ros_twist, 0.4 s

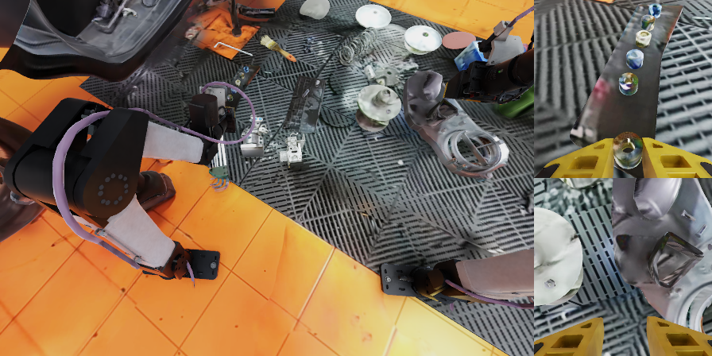R 443 -361 170, 41 -4 -91, -11 -99 -1, 27. L 469 252 40, 87 -1 -50, -1 -100 0, 17. Camera 75 68 565, 30 5 -95, 7 -100 -3

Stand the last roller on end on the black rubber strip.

right_twist: {linear: {x: -0.001, y: 0.001, z: 0.001}, angular: {x: -0.01, y: 0.00, z: 0.01}}
right_gripper: {position: 0.027}
left_twist: {linear: {x: -0.001, y: 0.000, z: 0.000}, angular: {x: 0.01, y: 0.00, z: 0.00}}
left_gripper: {position: 0.000}
